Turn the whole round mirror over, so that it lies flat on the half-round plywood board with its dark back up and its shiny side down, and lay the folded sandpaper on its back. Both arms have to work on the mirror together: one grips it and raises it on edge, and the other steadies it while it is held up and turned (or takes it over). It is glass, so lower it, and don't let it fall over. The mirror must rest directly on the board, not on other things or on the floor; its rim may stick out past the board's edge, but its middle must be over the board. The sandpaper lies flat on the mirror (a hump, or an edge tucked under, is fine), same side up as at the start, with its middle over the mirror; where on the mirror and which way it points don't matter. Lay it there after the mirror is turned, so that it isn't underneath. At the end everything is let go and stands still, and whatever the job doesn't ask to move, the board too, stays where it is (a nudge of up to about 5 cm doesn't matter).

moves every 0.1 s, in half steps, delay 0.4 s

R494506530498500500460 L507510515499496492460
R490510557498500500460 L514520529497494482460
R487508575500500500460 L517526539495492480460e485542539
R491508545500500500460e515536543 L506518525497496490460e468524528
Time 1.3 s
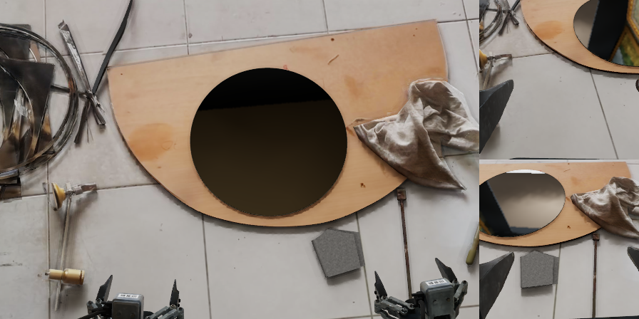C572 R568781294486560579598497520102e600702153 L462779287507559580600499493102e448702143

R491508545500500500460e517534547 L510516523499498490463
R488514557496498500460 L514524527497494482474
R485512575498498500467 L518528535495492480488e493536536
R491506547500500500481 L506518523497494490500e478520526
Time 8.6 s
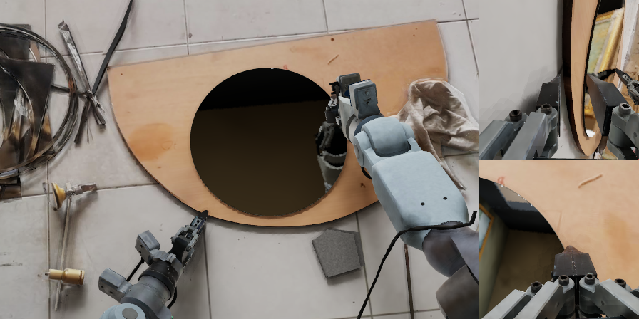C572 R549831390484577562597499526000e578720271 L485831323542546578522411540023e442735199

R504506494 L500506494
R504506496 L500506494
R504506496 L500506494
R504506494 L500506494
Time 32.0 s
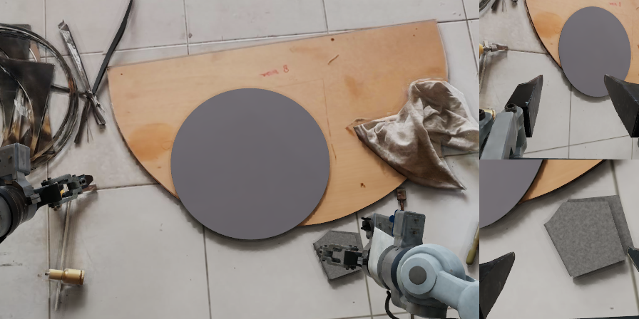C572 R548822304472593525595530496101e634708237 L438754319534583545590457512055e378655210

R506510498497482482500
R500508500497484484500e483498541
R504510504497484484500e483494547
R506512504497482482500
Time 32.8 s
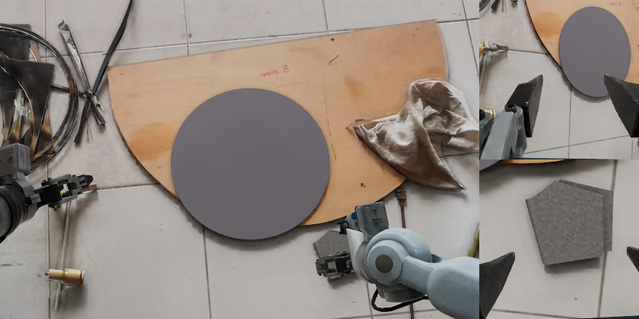C572 R551826301492599514598505521101e628709249 L438754319534583545590457512055e378655210

R504498506
R502498504
R500498504
R500498504
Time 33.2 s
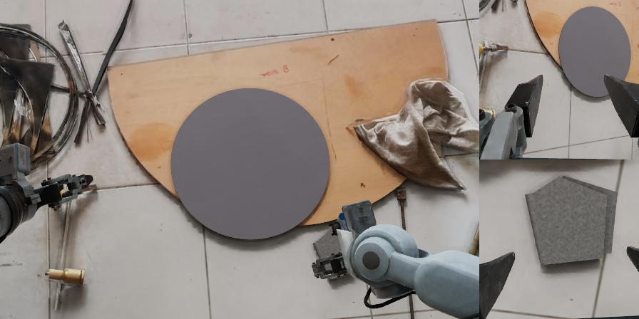C572 R551827301496599512597501526101e625709253 L438754319534583545590457512055e378655210

hold
hold
hold
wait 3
R506522498500494500500
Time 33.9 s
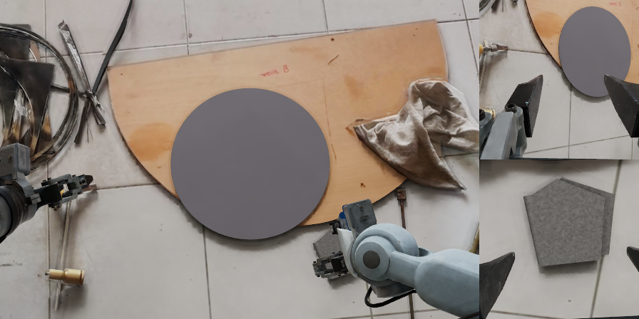C572 R551827301496599513597500526101e625709254 L438754319534583545590457512055e378655210

R512542497500486498500
R515542493500490498500
R506532494e492492524
R502520496e492488529
R502512498
R502506500500500498474
R500504498498500500474
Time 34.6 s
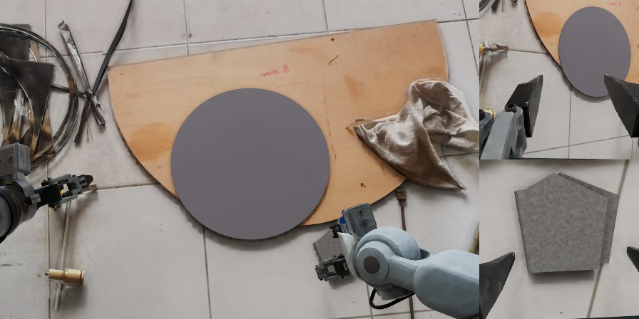C572 R552833301495599513595500531101e624709255 L438754319534583545590457512055e378655210

R498502496498500500481
R500502498500500500495
R500502498500500500495
R500502496500500500495
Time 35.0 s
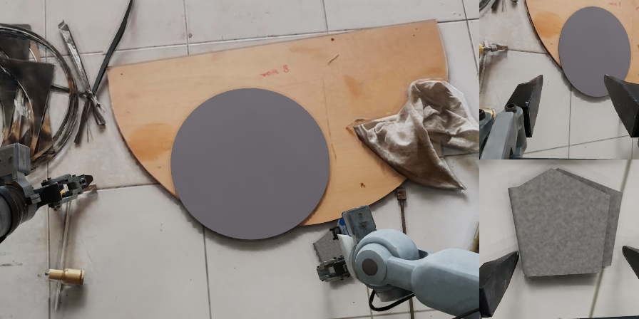C572 R552835301496599513595500531088e623708258 L438754319534583545589457512055e378655210

R500486496500500500505
R500470496
R496442506e519466517
R491422517e522456526
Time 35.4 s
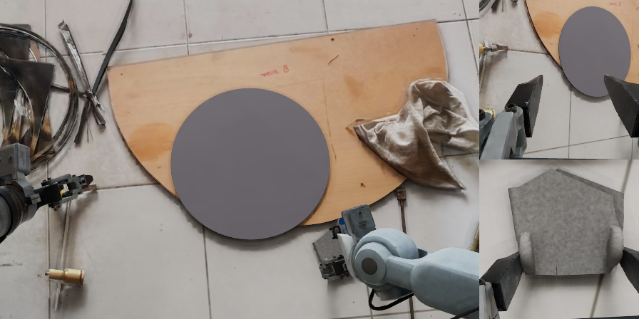C572 R552835302496599513595500531081e623707258 L438754319534583545589457512055e378655210

R485410535
R479408539
R482440533
R491476517e501486512
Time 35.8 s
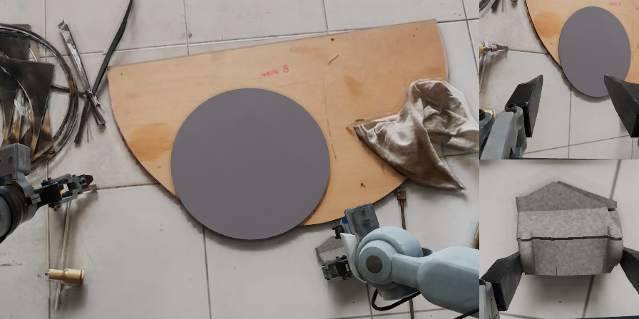C572 R553827301497599513595499530080e626704259 L438754319534583545589457512055e378655210

Re499492508
hold
hold
hold
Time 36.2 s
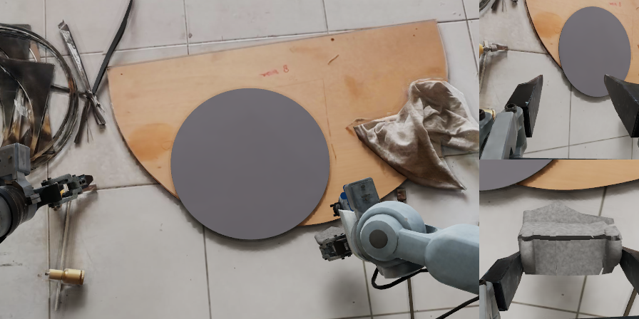C572 R550814307496599513595500531080e628698263 L438754319534583545589457512055e378655210

R476494520
R455490541
R446486552
R454490555e452488557
R454494557e447482562
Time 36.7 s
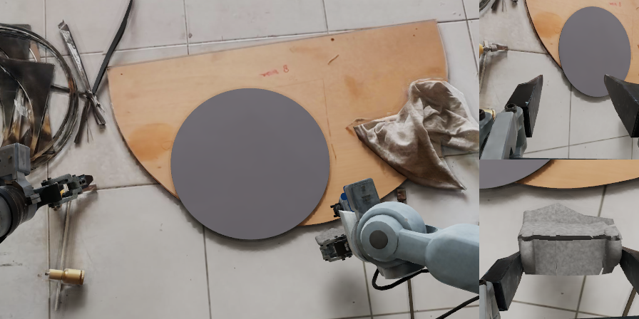C572 R550814307496599513595500531080e627698264 L438754319534583545589457512055e378655210

R458494559
R458498555
R456500555
R456496557e442478550
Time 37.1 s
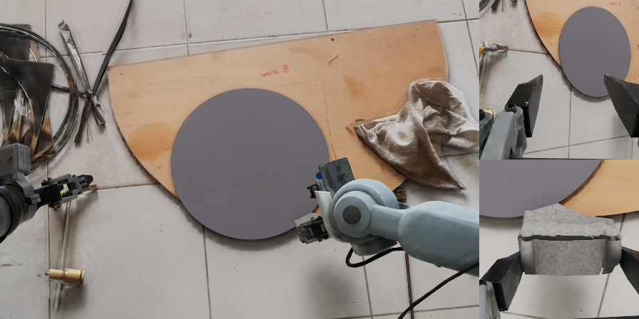C572 R539812315495599513595501531080e619698272 L438754319534583545589457512055e378655210

R458496559e440470554
R461498563
R462502557
R460504555
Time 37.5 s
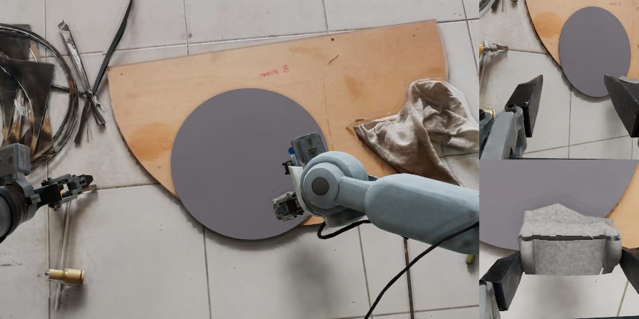C572 R529811325495599513595501532080e608698281 L438754319534583545589457512055e378655210

R458502559e427480535
R458500559e425474535
R465510562502500496500
R464522558
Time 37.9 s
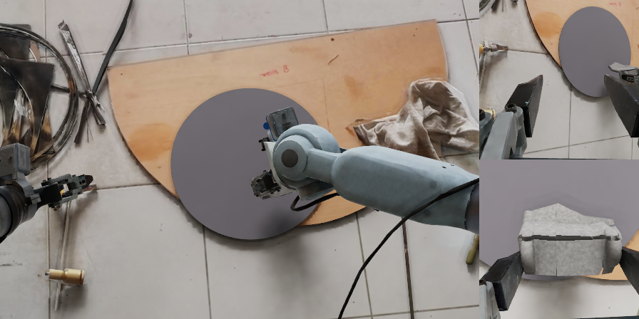C572 R519811336496599513595500532080e595695289 L438754319534583545589457512055e378655210

R466524550
R498532506
R525544466e512506497
R523536460e516498499
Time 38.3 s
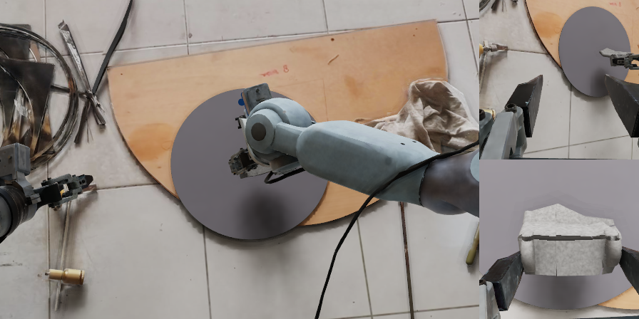C572 R509812346495599513595501532080e581693293 L438754319534583545589457512055e378655210

R511532463
R508530469
R513536463
R508526473
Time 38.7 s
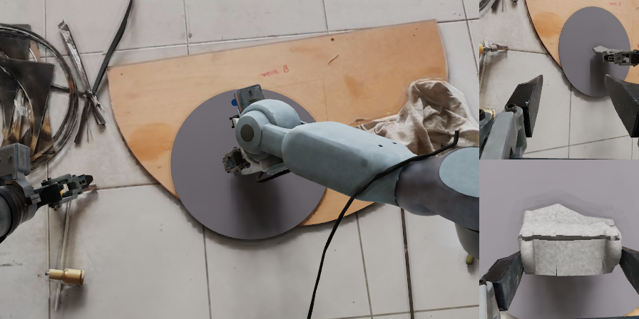C572 R508819346496599513595500531080e575694293 L438754319534583545589457512055e378655210

R503520480
R505522486
R507522486
R507518490e496498502
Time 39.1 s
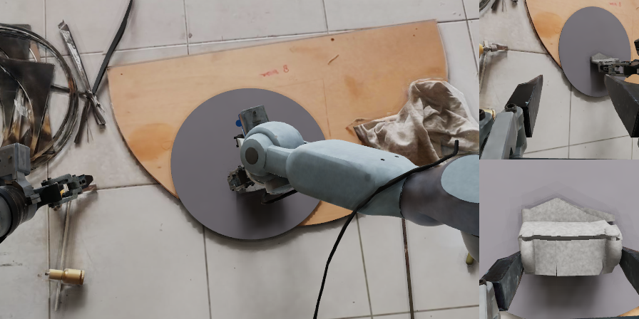C572 R510824340496599513595499531080e577696292 L438754319534583545589457512055e378655210

R505516492e494496504
R506514494
R504512494
R505514492
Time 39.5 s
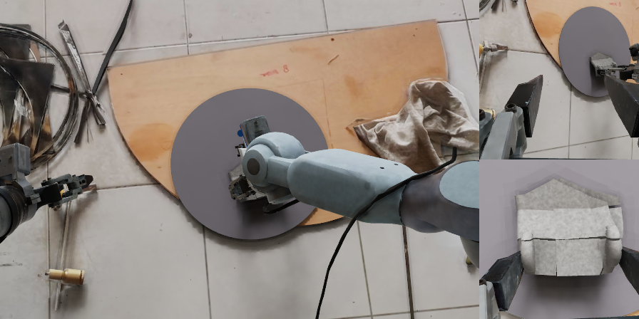C572 R510828337496599513595500531080e577698291 L438754319534583545589457512055e378655210

R504510494
R502506498
hold
hold
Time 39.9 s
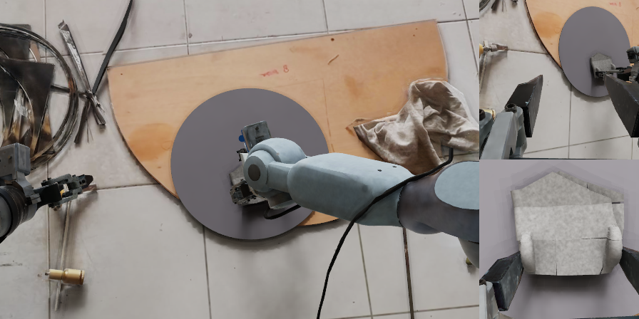C572 R511830336496599513595500531080e576698291 L438754319534583545589457512055e378655210

hold
hold
R500502498498500500522
R500500500498500500522
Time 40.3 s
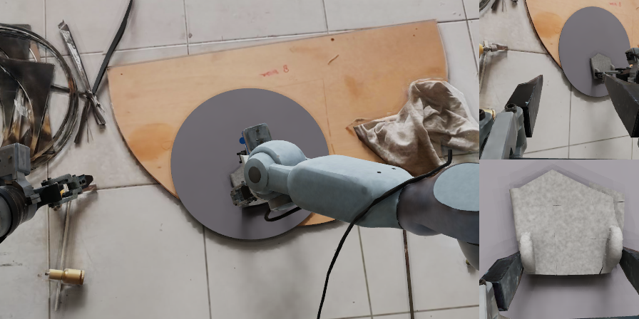C572 R511831336496599513595500531080e576699290 L438754319534583545589457512055e378655210

R500500500500500500516
hold
hold
hold
hold
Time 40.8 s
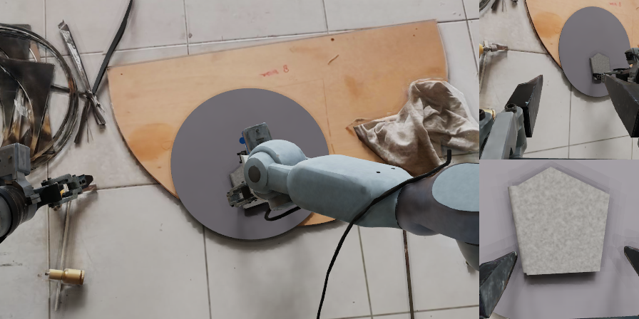C572 R511832336496599513595500531099e576699290 L438754319534583545589457512055e378655210

R502476500
R502452500
R502424500508500505500
R505410492516498507500
R518410473515498509500
R521414463513498509500
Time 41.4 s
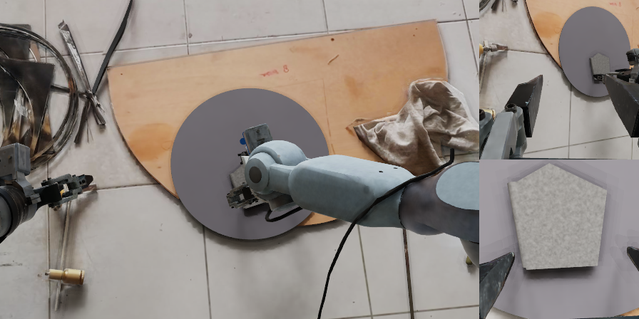C572 R512829335497599512595499531101e579697291 L438754319534583545589457512055e378655210

R531420458514498507500e594476477
R533426456512496507500e590480470
R538432449510498507500
R541432453510498505500
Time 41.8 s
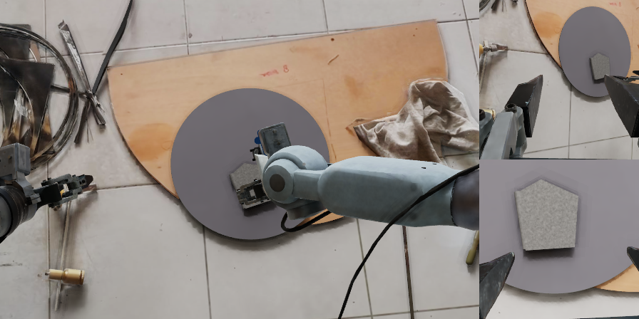C572 R517813334494597522595499530101e594689292 L438754319534583545589457512055e378655210

R522458470506498504500
R501484486
R494496498
hold
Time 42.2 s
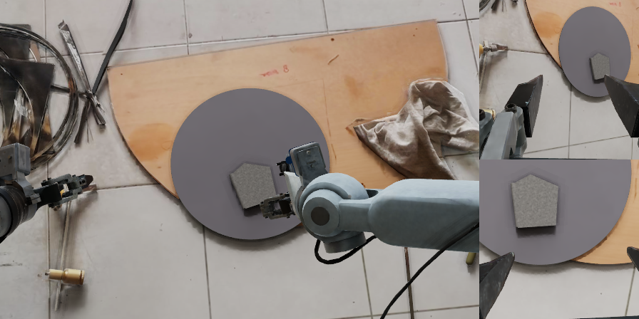C572 R527799326491595531595499531101e611684287 L438754319534583545589457512055e378655210

hold
hold
hold
hold
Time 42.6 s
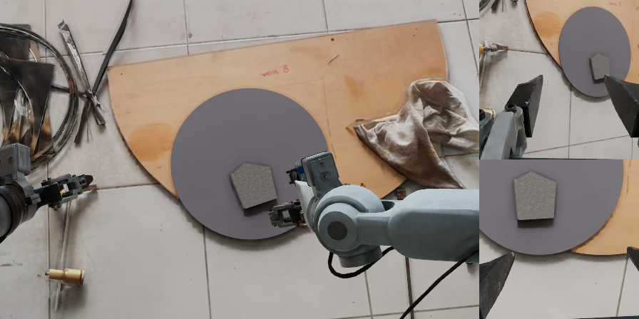C572 R528795323489594532595500532101e616682285 L438754319534583545589457512055e378655210

hold
hold
hold
hold
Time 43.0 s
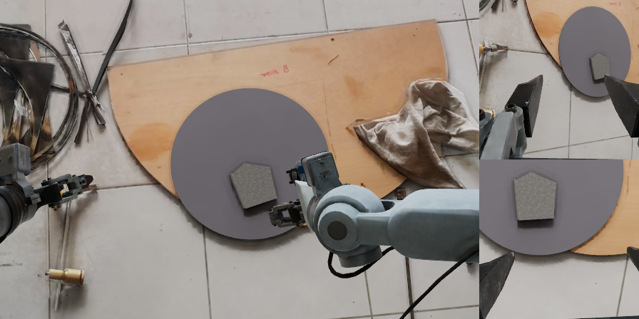C572 R528795323489594532595500532101e616682285 L438754319534583545589457512055e378655210

hold
hold
hold
hold
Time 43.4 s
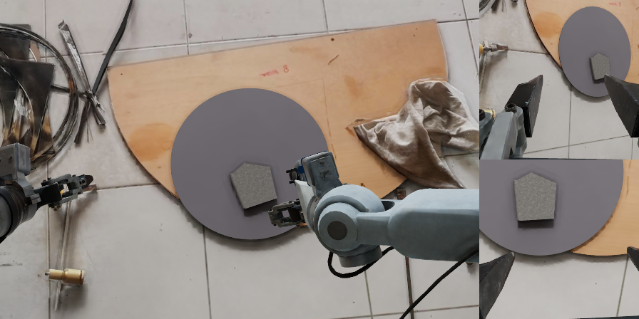C572 R528795323489594532595500532101e616682285 L438754319534583545589457512055e378655210

done
